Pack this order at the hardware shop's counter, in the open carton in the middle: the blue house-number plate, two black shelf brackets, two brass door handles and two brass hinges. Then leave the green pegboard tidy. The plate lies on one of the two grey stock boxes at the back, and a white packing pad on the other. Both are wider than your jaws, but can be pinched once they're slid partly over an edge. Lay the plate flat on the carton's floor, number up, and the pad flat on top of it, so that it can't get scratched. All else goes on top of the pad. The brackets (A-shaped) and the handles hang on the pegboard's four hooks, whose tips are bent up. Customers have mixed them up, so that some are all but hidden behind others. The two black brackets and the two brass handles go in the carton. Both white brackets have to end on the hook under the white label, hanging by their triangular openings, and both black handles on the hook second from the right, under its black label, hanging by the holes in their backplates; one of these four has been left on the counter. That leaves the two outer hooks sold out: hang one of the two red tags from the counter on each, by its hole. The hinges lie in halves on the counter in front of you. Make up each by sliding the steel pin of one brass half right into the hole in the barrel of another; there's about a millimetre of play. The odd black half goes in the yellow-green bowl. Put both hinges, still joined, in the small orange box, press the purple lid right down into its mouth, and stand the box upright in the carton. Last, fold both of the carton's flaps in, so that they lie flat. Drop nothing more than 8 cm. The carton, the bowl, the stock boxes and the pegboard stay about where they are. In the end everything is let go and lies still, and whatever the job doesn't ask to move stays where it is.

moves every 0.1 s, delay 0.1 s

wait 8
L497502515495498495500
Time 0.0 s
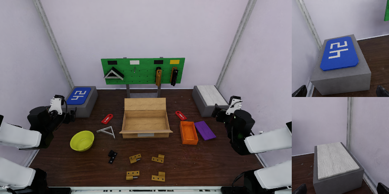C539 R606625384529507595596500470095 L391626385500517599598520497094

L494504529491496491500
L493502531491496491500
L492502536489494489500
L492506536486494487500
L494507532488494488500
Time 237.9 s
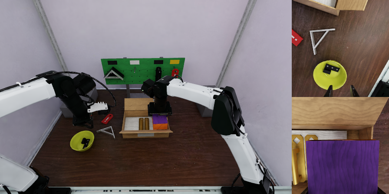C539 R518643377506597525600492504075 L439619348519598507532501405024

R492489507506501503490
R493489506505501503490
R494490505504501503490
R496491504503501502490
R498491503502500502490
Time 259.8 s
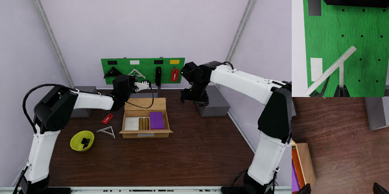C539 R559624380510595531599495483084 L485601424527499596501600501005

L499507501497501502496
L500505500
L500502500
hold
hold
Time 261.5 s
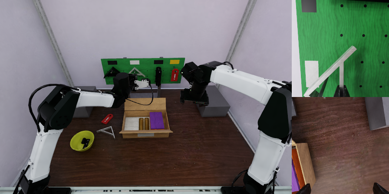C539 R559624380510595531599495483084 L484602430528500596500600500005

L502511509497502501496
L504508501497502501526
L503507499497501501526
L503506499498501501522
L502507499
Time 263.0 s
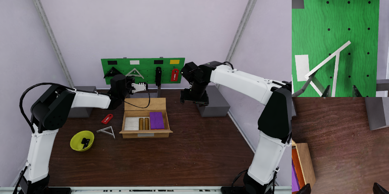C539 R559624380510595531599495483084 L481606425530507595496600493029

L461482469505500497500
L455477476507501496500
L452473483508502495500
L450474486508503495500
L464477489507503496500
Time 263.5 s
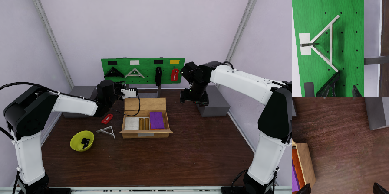C539 R559624380510595531599495483084 L467608415531509595496600492029

L467479487507504497500
L470480486507505497500
L467484485506505498500
L468482487507504498500
L478481489507504498500
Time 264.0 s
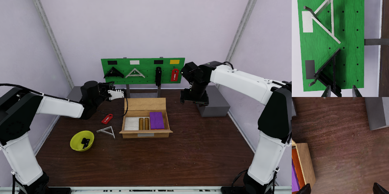C539 R559624380510595531599495483084 L452607412533508594497600492029

L486484494507504498500
L489488498506504499500
L489490501506503499500
L489493501505502499500
L491495501504502500500
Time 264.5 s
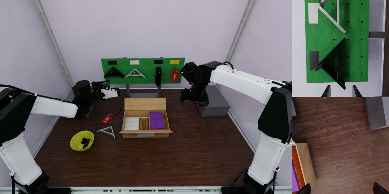C539 R559624380510595531599495483084 L446605412537505593499600495029

L492498502503502500500
L492500503503501500500
L492500503503501500500
L495499502503501500500
L496496501504500500500
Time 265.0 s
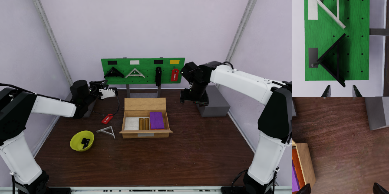C539 R559624380510595531599495483084 L444606413538505592499600495029

L497494500504500500500
L497494500504500500500
L497495500504500500500
L497495500504499500500
L497496500503499500500
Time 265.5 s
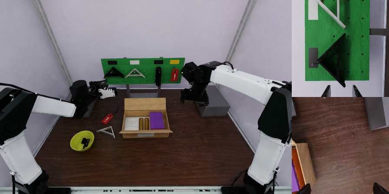C539 R559624380510595531599495483084 L444605414539503592499600497029

L498498499
L498501499
L498502499
L498503499
L499503499
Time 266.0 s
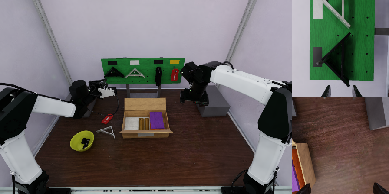C539 R559624380510595531599495483084 L443604414539501592500600499029

L499502499
hold
hold
hold
hold
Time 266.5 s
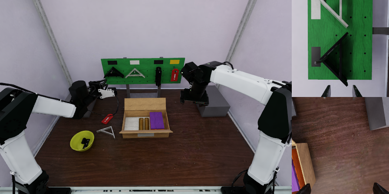C539 R559624380510595531599495483084 L443605413539501592499600499029

L504501509
L508502518501500501500
L511503526
L513501532
L514498530503500501500
L513496527503501501500
L512498522
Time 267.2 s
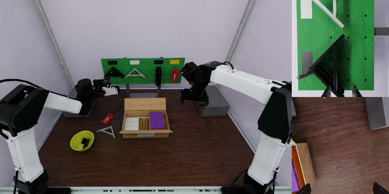C539 R559624380510595531599495483084 L446607422538501592498600500029

L509497514
L508497508
L506497504
L506497504
L508496507
L509495511
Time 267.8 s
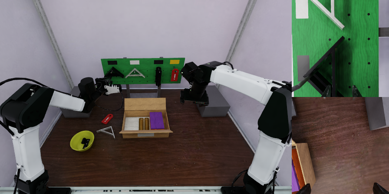C539 R559624380510595531599495483084 L447607426538500592497600501029

L508496511
L507497512499500500494
L508495512499500500494
L507496510
L505497507
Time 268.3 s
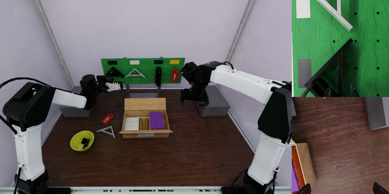C539 R559624380510595531599495483084 L449604430538499592498600502025

L504502503
L504503503
L504502502
L504501502
L503501502
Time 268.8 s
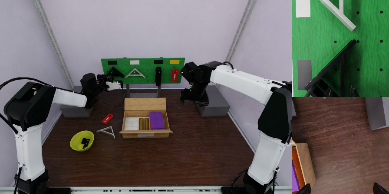C539 R559624380510595531599495483084 L449604431538499593498600502025

L503500501
L502500500
hold
hold
hold
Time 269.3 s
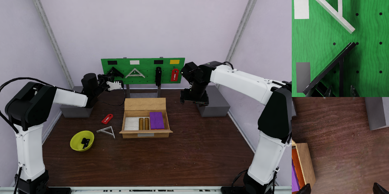C539 R559624380510595531599495483084 L450604431538500592497600501025

hold
L500499500500500500475
L500499500500500500475
L500499500500500500488
hold
hold
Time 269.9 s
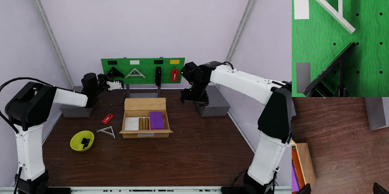C539 R559624380510595531599495483084 L450604431538500592497600501004

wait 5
L499490499
L499480498498500499496
L500478489
L500476479
L500475470
L500478465
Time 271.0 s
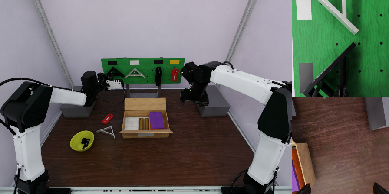C539 R559624380510595531599495483084 L450602429538503592496600498004

L500481460
L500482456
L499483464501498498496
L502487471497493492496
L504495477492488487496
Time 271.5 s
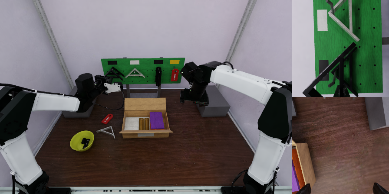C539 R559624380510595531598495483084 L452597415539503592497600498005

L506508479487484484496
L506514480484482482496
L502513483484480481496
L498512485483479480496
L498507486484478480496
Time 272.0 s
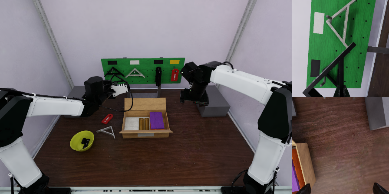C539 R559624380510595531598495483084 L459602408526514595513597482005

L500500487486478479496
L502499486487478478496
L502504485486478479496
L502510485484478479496
L502515485483478480496
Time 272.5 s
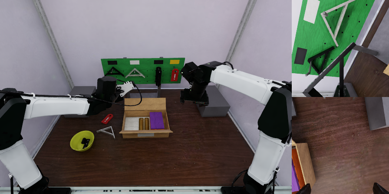C539 R559624380510595531598495483084 L463604402511528595539587470005

L503521485482478481496
L503526484481478483496
L503526483480478483496
L502525482481478483496
L501524480481478483496
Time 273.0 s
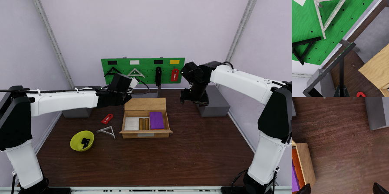C539 R559624380510595531598495483084 L469608398500545589565568465005

L501524479481478484496
L502524478481478485496
L503524478480479484496
L504525476480480484496
L504525476479481484496
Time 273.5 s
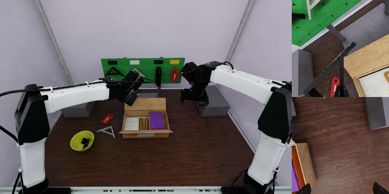C539 R559624380510595531598495483084 L473613394493563577585545471005

L506524475479481484496
L507523475479481484496
L508524474479481484496
L508525473479481484496
L509531473479482484496
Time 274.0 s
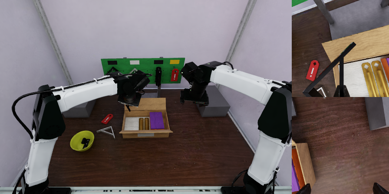C539 R559624380510595531598495483084 L478620388495579561597519484005

L509536474480482484496
L506529480484487489496
L503530485489491493496
L498531489492494498496
L496533492494496500496
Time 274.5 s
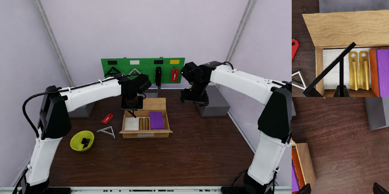C539 R559624380510595531598495483084 L482629383500589546600501498005

L498528495496497500496
L500523498
L500521499
L499520499
L498519498
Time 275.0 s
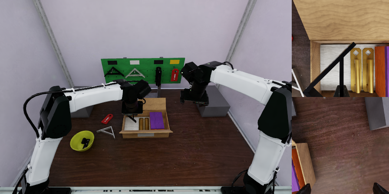C539 R559624380510595531598495483084 L481636381500590544600500500005

L498519498
L498519497498499500496
L498517497
L497515497
L497510498
